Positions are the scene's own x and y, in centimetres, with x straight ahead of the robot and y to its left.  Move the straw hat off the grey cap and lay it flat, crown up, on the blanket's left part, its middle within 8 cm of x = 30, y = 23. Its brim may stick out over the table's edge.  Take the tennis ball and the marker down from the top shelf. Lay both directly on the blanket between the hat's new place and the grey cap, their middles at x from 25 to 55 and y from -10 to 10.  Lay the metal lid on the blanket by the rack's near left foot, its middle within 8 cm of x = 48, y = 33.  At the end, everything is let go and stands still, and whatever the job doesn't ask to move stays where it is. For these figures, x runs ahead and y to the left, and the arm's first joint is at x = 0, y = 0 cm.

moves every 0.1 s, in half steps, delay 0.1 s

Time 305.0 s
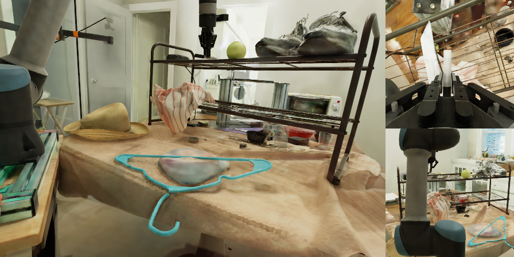C513 R511475497508598520545514412014

R495478497
R497486498
R497490498
R498490499
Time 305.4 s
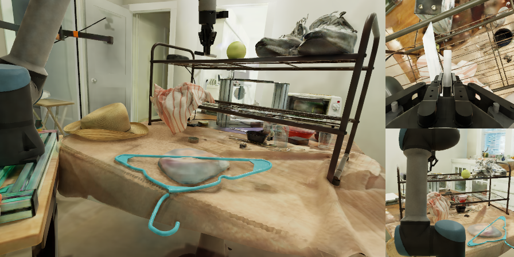C513 R511472497508598520545514412014

R498492499
R498494499
hold
hold
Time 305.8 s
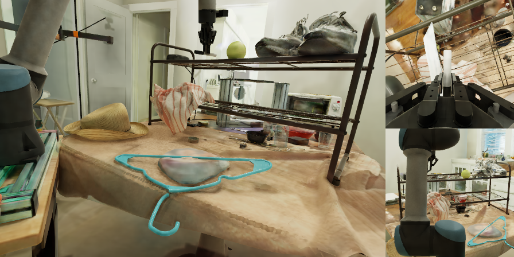C513 R510471496509598520545514412014

hold
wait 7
R496500486
R482492448498498499490
R458482394497498498490
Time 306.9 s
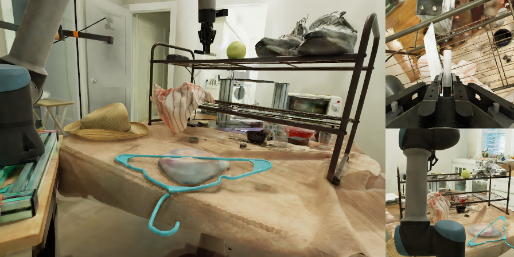C513 R510471496509598520545514412014

R429474336494498494490
R395476288492498493490
R365488259491498492490
R387496309493498496490
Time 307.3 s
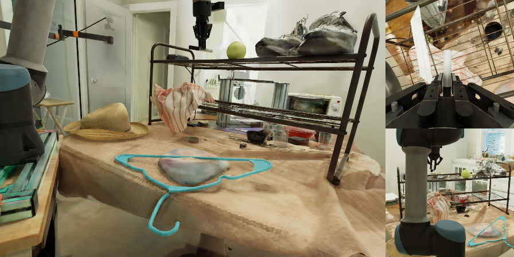C513 R503469479510598518546512412014

R373512312493500496490
R369528328493500496490
R371536344493500496490
R391536374493500496490
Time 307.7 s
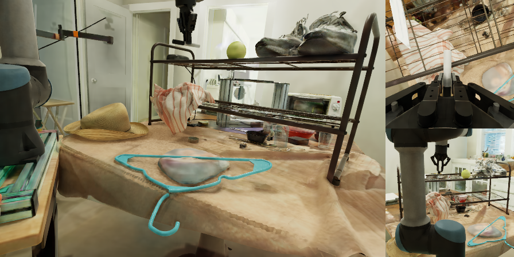C513 R488469456511598515546508412014

R423528413
R454518448
R475510471
R490504485
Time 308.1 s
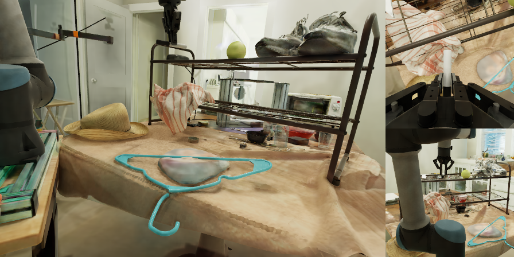C513 R477473444513598513546506412014

R497502494
hold
R503498502
R504498505
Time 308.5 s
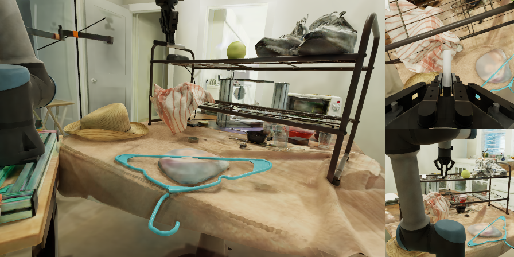C513 R476474442513598513546505412014

R504498505
R504498505
R502498504
R502498504
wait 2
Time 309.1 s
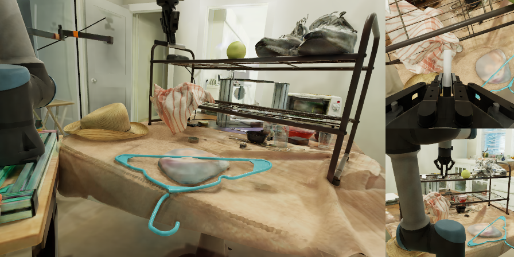C513 R476473442513598513546505412014

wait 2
R499510497
R507538492
R516578484
R525628473
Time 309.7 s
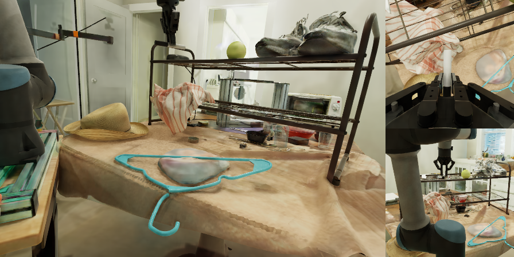C513 R477475443513598513546505412014

R527678458498498499490
R519722444
R503754432497498498490
R496704444
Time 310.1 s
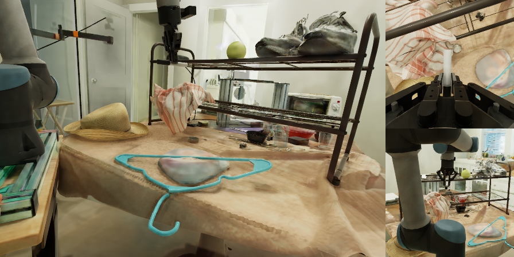C513 R479489440513598513547505412014

R475712436497500498490
R452716432494500499490
R428726425
R436680439
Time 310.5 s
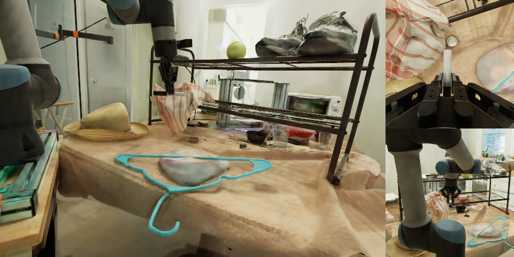C513 R478519432514598511547503412014

R420672439
R409658442497500498490
R402646445
R403626452
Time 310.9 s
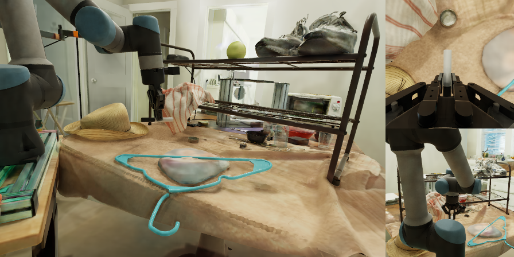C513 R469541424515598510547502412014

R420596462
R443562474
R465536484
R480520491
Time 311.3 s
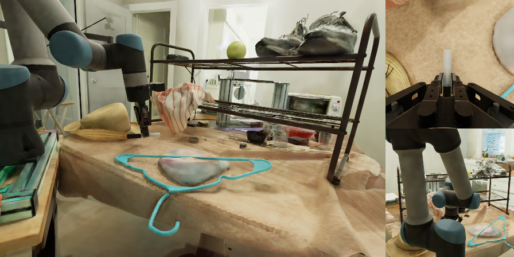C513 R459553420515598509547501412014

R490510494
R495506497
R498504496
R498504496
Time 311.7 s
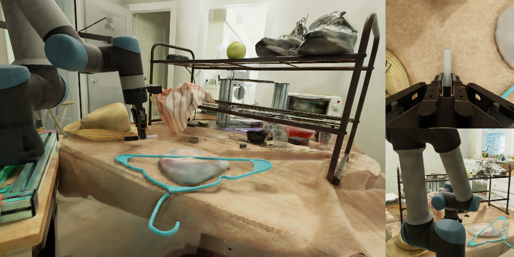C513 R458555419515598509547501412014

hold
hold
hold
hold
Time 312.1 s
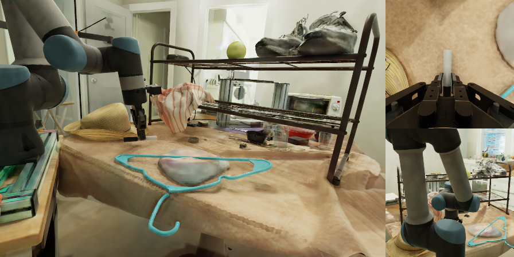C513 R457555419515598509547501412014

hold
R502502501
R502504501
R502506501
R502508501
R499508502
R499508502
R499508502
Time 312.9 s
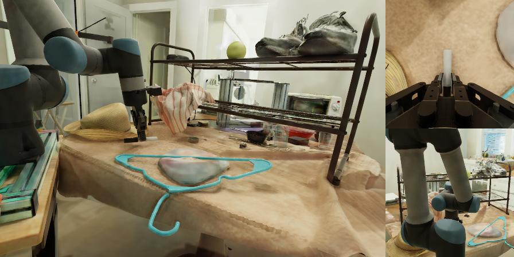C513 R458556419515598509547501412014

R499508502
R499508502
R499508502
R497508501
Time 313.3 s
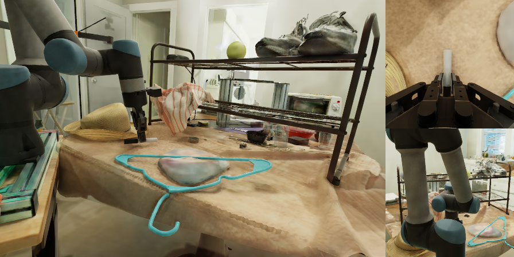C513 R458557419515598509547501412014

R497508501
R497508501
R499508502
R499506502
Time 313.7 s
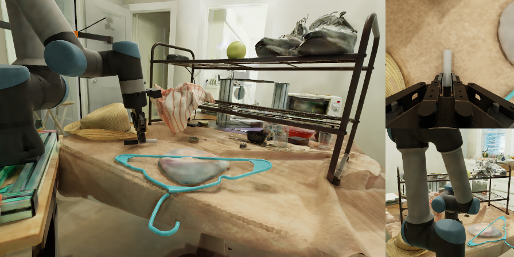C513 R458558419515598509547501412014

R499504502
hold
hold
R499500502497500501540
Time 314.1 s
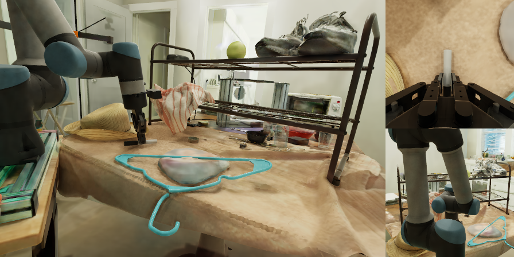C513 R458559419515598509547501412014

R500500500497500501540
R500498500497500501540
R502498501500500500540
R503496499500500500540
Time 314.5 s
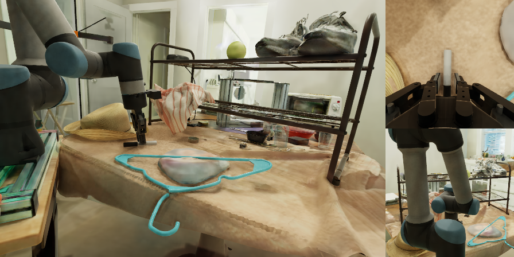C513 R457559419515599508547500412033

R503494499500500500540
R504484500500500500531
R507472500501500498531
R507462500501500498519
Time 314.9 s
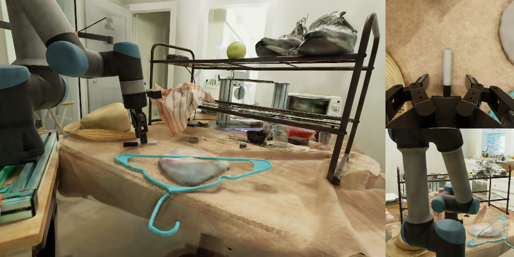C513 R457559419515599508547500412065

R509456501501500498505
R510452499
R508456498
R507466500
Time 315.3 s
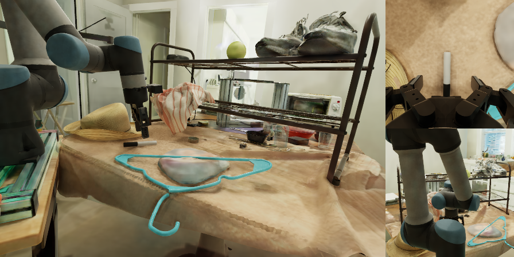C513 R458554419515599508547500412085

R505478499
R503486499
R503492499
R503496499
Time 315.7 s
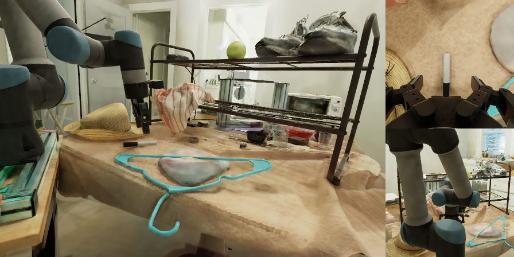C513 R459551419515599508547500412085

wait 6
R512492500
R544466505502500497500
R589426510505500491500
R638376514508500486500
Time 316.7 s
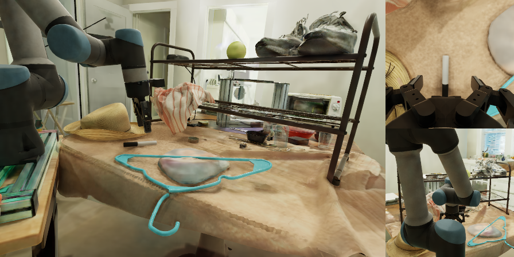C513 R461549419516598508547500412085

R682322518512500479500
R651348514510500483500
R668310515512500479500
R675274514513500478500
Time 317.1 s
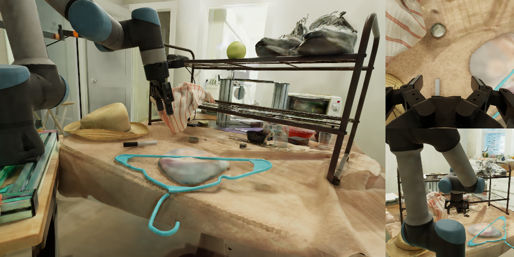C513 R477534421522597512547500412085

R639314512510500483500
R645278510512500479500
R638256509513500478500
R605302506510500483500
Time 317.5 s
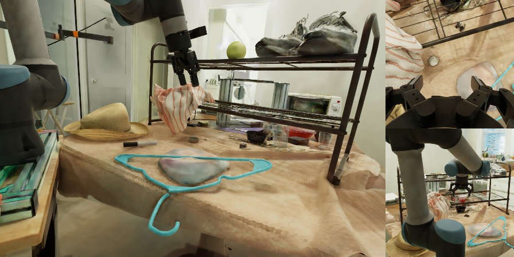C513 R498507422532593517547500412085

R599286505511500481500
R584290503510500483500
R572302503510500483500
R555336502508500486500
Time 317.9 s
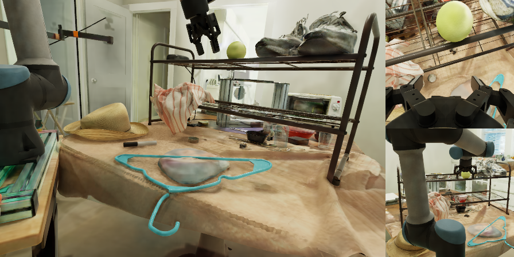C513 R510484423539590521547500412085

R534388501505500491500
R520436502
R509468501
R504488500
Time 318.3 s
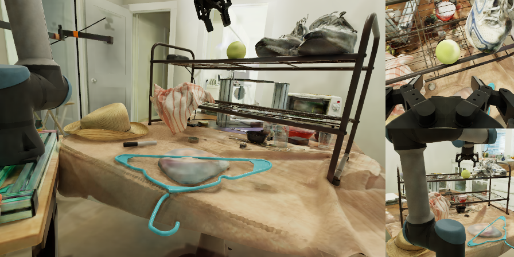C513 R516465423544587524547500412085

hold
hold
R502504501
R502504501
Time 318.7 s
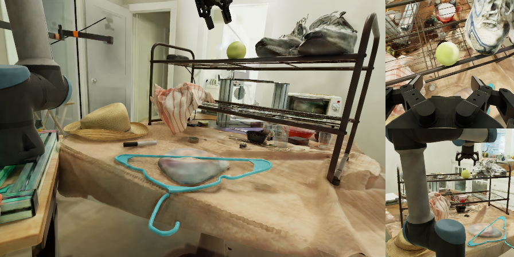C513 R516463423544587524547500412085

hold
hold
hold
hold
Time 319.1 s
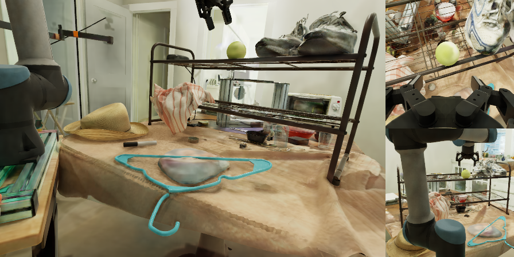C513 R517463423544587524547500412085

hold
R506506506
R516514509
R522522513
R529526517
R531530518
R529528517
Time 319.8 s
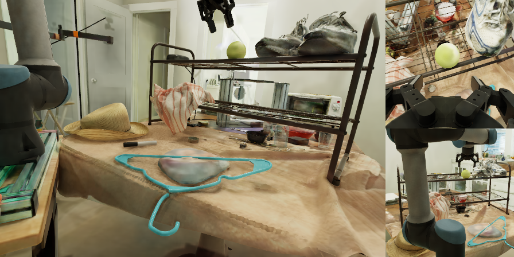C513 R518465424544587524547500412085

R531528518
R531528518
R533528519
R533526519
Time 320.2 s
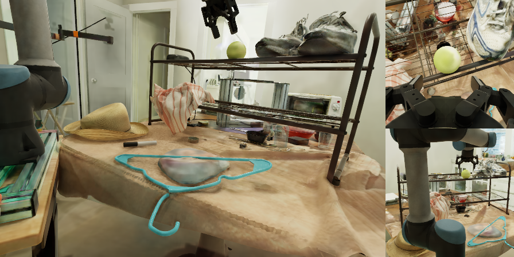C513 R523469426543587524547500412085

R531524518
R528522516
R524520514
R522518513
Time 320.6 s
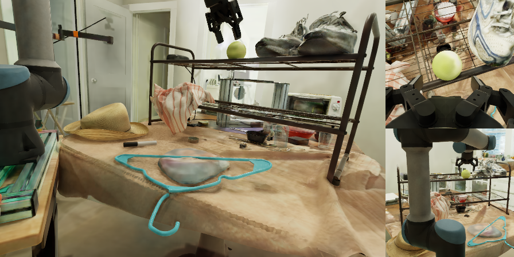C513 R526472428543587524547500412085

R521516512
R519516511
R517514510
R516512509
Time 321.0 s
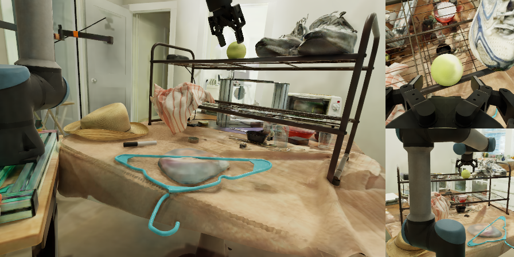C513 R528474430543587524547500412085

R514512508
R514510508
R512510507
R512508507
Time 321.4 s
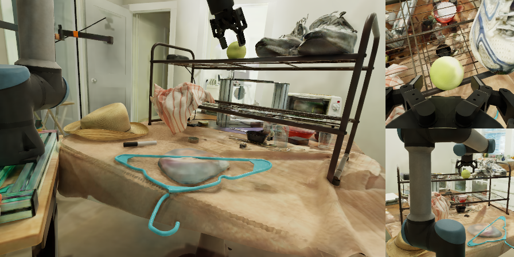C513 R530476431543587524547500412085

R510506506
R509506505
R509506505
R507504504
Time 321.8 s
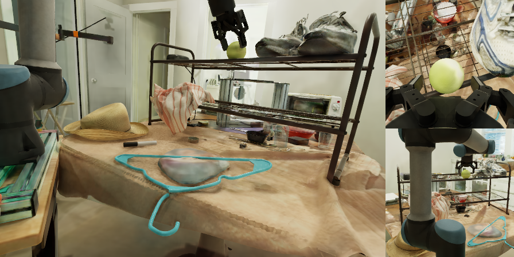C513 R531477431543587524547500412085

R507504504
R507504504
R507504504
R506504506
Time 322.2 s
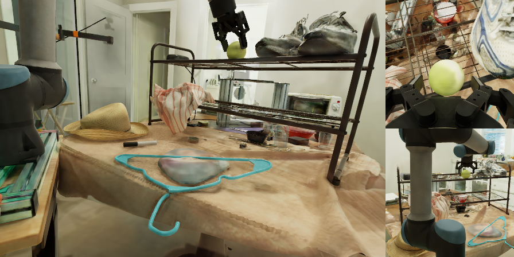C513 R532478432543587524547500412085

R506504506
R506504506
R507504504
R507504504
